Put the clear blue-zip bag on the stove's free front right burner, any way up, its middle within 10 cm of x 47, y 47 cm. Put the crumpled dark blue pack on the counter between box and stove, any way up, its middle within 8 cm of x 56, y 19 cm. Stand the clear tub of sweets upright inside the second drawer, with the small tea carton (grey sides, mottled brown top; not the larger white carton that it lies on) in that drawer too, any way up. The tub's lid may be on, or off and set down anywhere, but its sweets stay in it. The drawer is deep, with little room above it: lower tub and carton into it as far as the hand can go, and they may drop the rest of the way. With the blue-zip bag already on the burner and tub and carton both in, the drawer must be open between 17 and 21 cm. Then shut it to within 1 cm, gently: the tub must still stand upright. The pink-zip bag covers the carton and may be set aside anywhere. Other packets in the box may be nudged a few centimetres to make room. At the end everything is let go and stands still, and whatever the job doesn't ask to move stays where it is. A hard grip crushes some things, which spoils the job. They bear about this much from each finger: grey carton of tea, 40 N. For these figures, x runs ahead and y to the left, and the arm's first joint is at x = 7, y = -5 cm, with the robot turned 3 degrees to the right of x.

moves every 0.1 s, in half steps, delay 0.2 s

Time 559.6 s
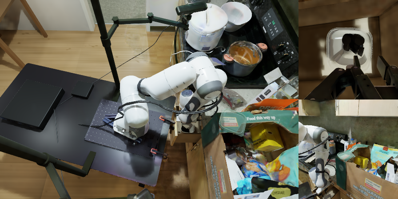C561 R571820377511598483402513513034e561650363

R483340503499496512500
R487320498501496508500
R489358495501496506500
R489354487
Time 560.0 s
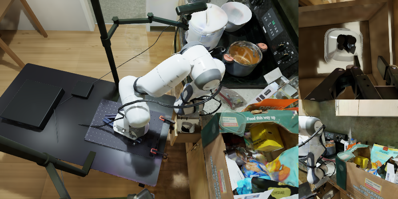C561 R568804379502598479401505511034e553635366

R489350482
R490336483501498506500
R495320476
R497360473
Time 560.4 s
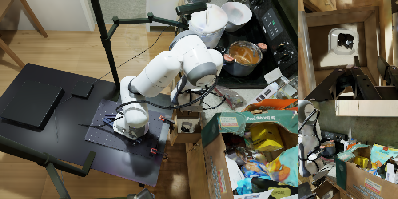C561 R567787380501598479401503511034e543619360

R498358466501496498500
R496356465502496497500
R499340467505496496500
R504324464505496494500
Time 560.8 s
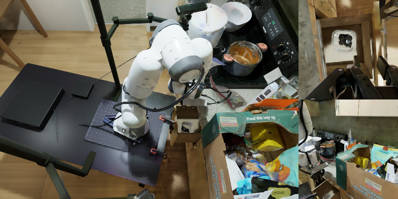C561 R567764379499598480401501512034e521603353

R505362466503494492500
R505360469504494491500
R502356474506494492500
R504340478508494493500
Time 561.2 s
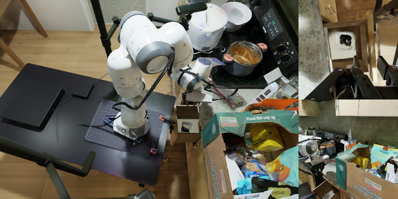C561 R568746376499598482401501512034e498594353

R507324480509494494500
R509316481510494493500
R509316484512494494500
R509318487515494493500
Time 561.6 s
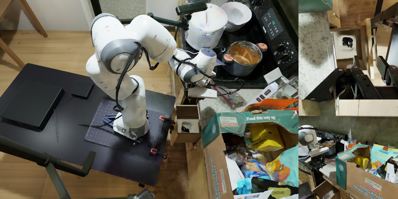C561 R567724371501598482401503512034e472594352

R512328469516498495500
R517336453518500496500
R522370439517508497500
R526402430516516499500
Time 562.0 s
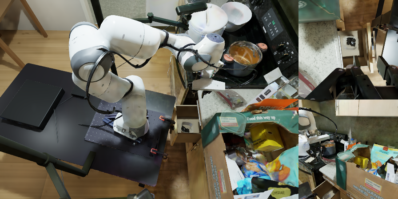C561 R568699365504599484401506513034e455599348

R528426424513520499500
R526448440509514501500
R530456435509514501500
R533458428507514500500
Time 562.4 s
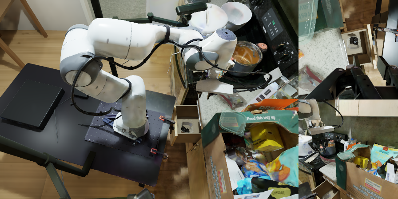C561 R570685355504599489403507524034e449601347

R535458414507518500500
R534464426507514500500
R537466423506514502500
R537464418506516502500
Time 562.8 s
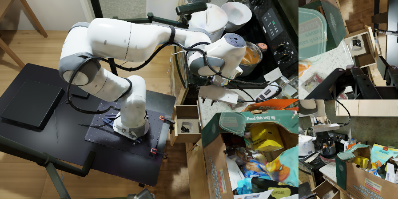C561 R571681346503599490406506533034e449601348

R539462409508518503500
R537466423506514502500
R538464421507516500500
R539464417507516500500
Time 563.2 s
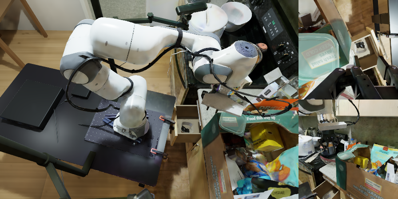C561 R573678335502600492410505543034e453600349

R539462409507518500500
R536464420506516502500
R536468427506514502500
R534472436504512501500
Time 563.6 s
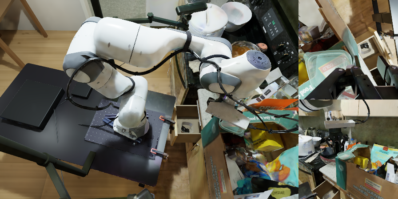C561 R576674323501600495416504554034e458598349

R534474440504510501500
R532476446503508500500
R529476454503508500500
R527478460503506500500
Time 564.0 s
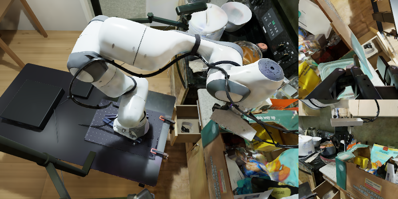C561 R578672315500600496420502560034e462596348

R523480465
R522480467503504500500
R522482467503504500500
R522482467503506500500
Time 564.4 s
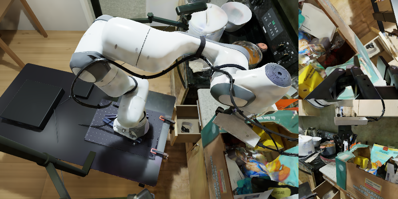C561 R580671311500600497422502563034e465595348

R521482471
R519484477
R519486481
R516486485
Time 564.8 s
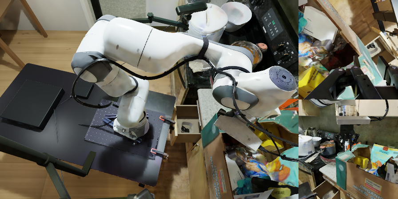C561 R580670308500600497424502565034e466595347

R516488485
R516488485
R514490488
R510494493
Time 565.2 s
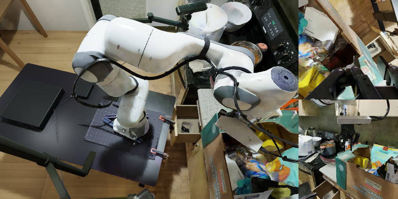C561 R581669307500600497424502565034e467595347

R507496498
R503498502
R502500504
R501500506
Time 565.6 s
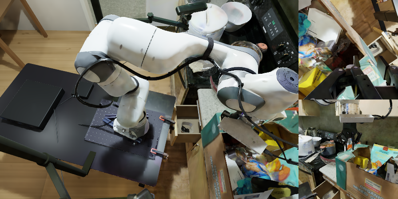C561 R582668305500600497425502566034e469594347

R498500506
R499500504
hold
hold
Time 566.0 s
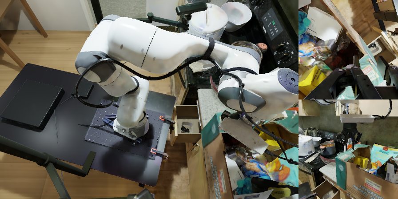C561 R583668306500600498424501565034e470594347

R515500476502512501500
R531498451502524501500
R544498436502530501500
R560506438503542502500
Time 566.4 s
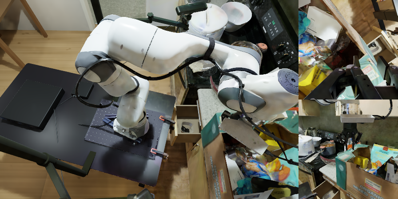C561 R583668305500600499425501566034e471594346

R572514446502550504500
R584524460499558504500
R594530467498560506500
R602536473496562505500
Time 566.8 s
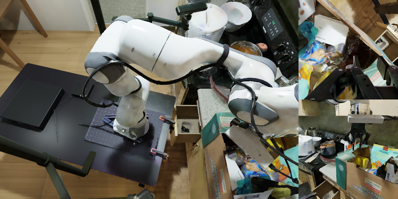C561 R589668296500600501438499579034e479593344

R609540476498562503500
R611542477496562502500
R612542475496562502500
R612542475496562502500
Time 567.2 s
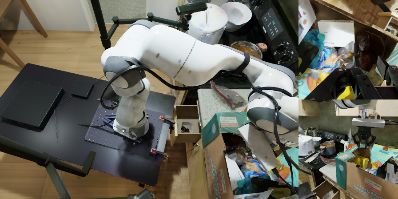C561 R600673293496600502463497593034e493594340

R612542475494562501500
R607546479494562501500
R600552481494562501500
R590566489497554508500
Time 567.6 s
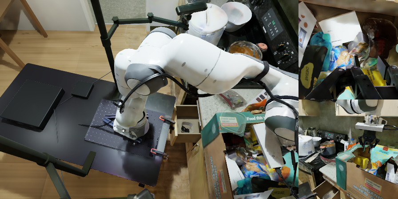C561 R611678290495600502488497599034e505596336

R580578492499544514500
R570578496500536520500
R555586503502530524500
R544590507503526527500
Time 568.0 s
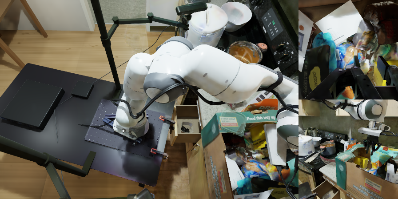C561 R623688288491599504515498599034e520602332

R539594511503524530500
R530568510501518523500
R529570511501516523500
R524570515500514524500
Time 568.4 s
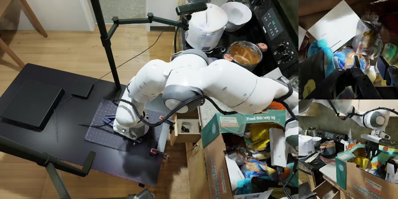C561 R627702288479597509526497596034e533611328

R520572517501514526500
R521562515499512522500
R519556514499510519500
R516546512498508516500
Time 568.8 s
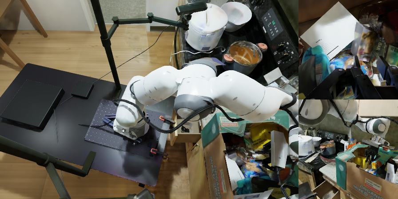C561 R628712290468594513531498595034e542620326

R513538512498506516500
R513532512498506513500
R513528512498506513500
R512524511497506510500
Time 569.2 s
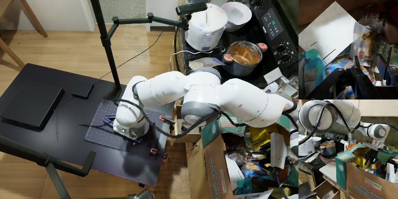C561 R629719291461591515532498595034e548627324

R512522511496506509500
R510522510496506509500
R510522510496504509500
R510518510496504509500
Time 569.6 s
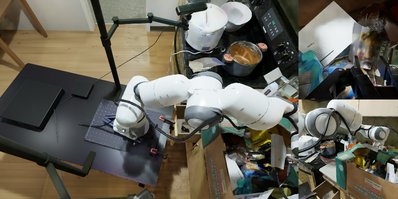C561 R629723292457589516532499595034e551632323

R511514508495504506500
R510508507495506504500
R511504505493506502500
R508500506493506502500
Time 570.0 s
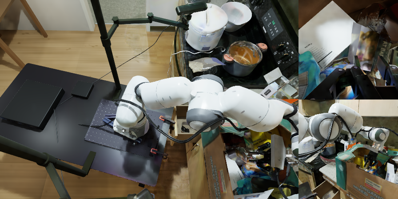C561 R629725292454587517532499595034e553636323

R508500506493506502500
R505502506494504501500
R503504502
hold
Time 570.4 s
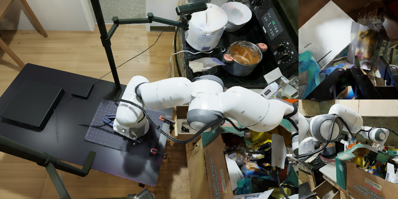C561 R630725293454587516534500594034e553636323

R500502497
R499500494
R499500494
R499500494
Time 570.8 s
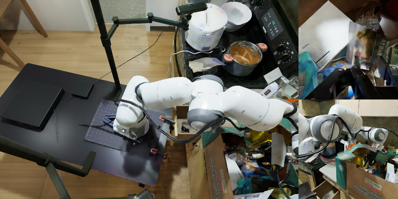C561 R630726294454587516535501594034e553637323

R499500494
R501500496
hold
hold
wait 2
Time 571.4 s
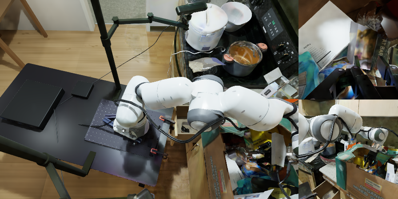C561 R630726293453587515534502594034e553637323

R494514501500500500536
R486526505500500500536
R478538506502500501534
R471546509502500501524
R466548512502500501515
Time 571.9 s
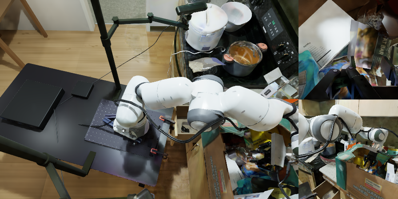C561 R630727293454587515534502594051e553637323

R465546514502500501506
R464538516
R469520515
R471514516
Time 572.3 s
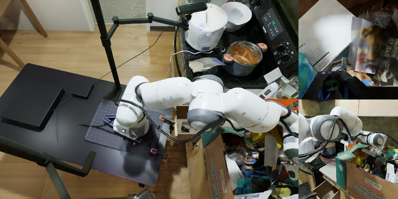C561 R627735293454587515535502594070e553637323

R472508514
R473508513
R473510513
R476512512
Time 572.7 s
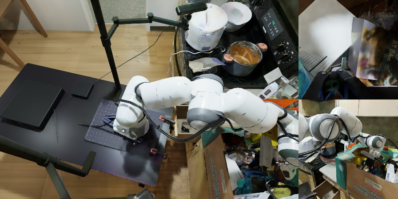C561 R625739294453587516535502594070e553636324

R476512512
R476510512
R479504512
R483500510
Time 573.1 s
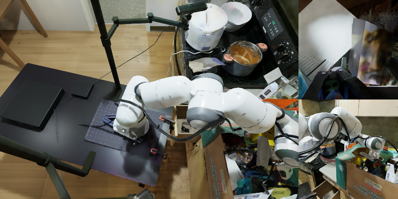C561 R624741295453587516535502594070e552635324

R486496509
R487494508
R487494508
R487494508
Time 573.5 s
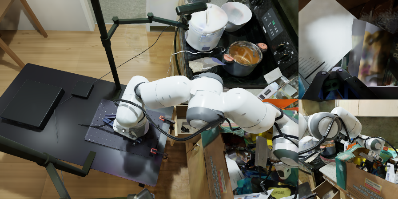C561 R623743295453587516535502594070e552634324

R487494508
R491494506
R495496504
hold
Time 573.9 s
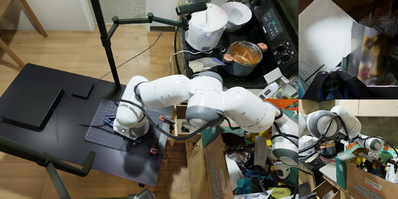C561 R622742296453587516535502594070e551633324

hold
R501504498
R502504497
R502502497
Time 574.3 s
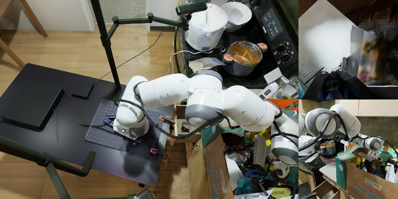C561 R621742296453587516535502594070e551632325

R502502497
R504502498
R502502497
R502502497
R504502498
R504502498
R504502498
R504502498
R504502498
R504502498
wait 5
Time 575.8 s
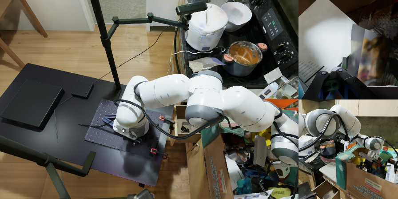C561 R621742296454587516534502594070e551632325

R497498500500500500460
R497498500500500500460
R497498500500500500460
R497498500500500500460
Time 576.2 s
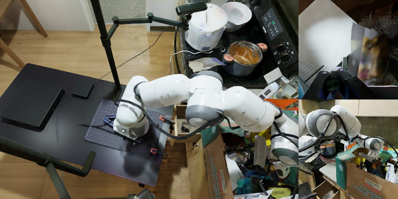C561 R622742296454587515534502594063e551632325

R496498502500500500460
R496498502500500500460
R496498502500500500460
R496498502
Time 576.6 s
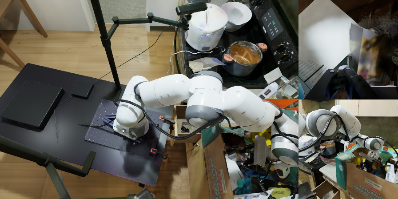C561 R622742296454587516534502594053e551632325

R496498502
R496498502
R496498502
R496498502
R496498502
R496498502
R497498500
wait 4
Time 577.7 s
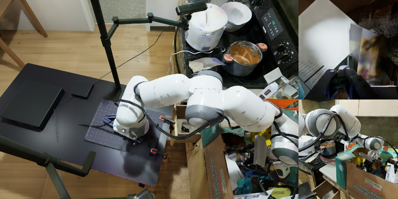C561 R621742296454587516534501594053e551632325

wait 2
R506488492
R510474483
R515462476
R520452470
R526436464500500497490
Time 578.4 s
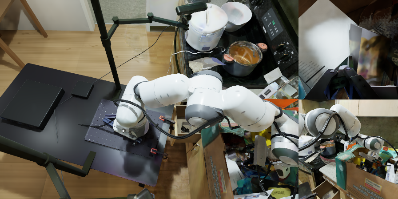C561 R621741295454587515534501594052e551632325

R532428459499500494490
R536418457498502489490
R537414456498502486490
R528434468498502489490
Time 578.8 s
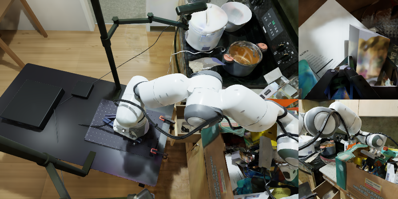C561 R623735292456588515534501594051e550631324

R520456480499500494490
R514478491
R510492497
R508496499
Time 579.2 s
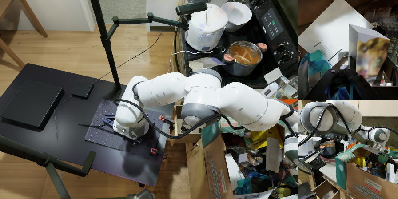C561 R627725287462591514535501594050e548628323

R508496499
R507498500
R508500499
R507502498
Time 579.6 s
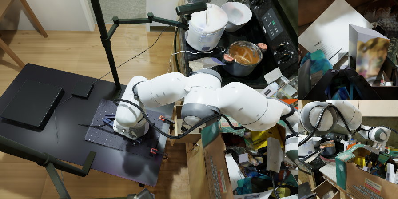C561 R627724287462591514535500594050e547628323

R504502498
hold
hold
hold
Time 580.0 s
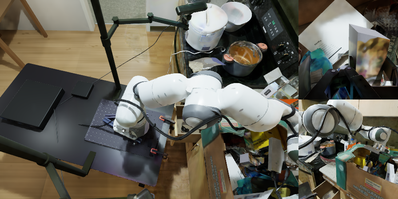C561 R628725287461591514535501594050e549629323

hold
hold
hold
hold
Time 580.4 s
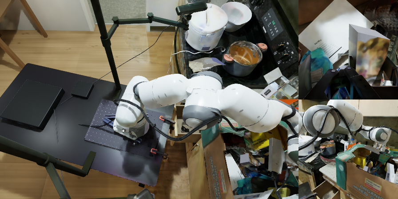C561 R628725287461591514535500594050e548629323

R499486502498498496490e491484506
R503450500497490488490e474456518
R505396496492478477490e446418537
R501340496487468463490e409378557
R487300501484458454490e367348574
R465282507485454447490e329336578
R442294515488454445490e303346569
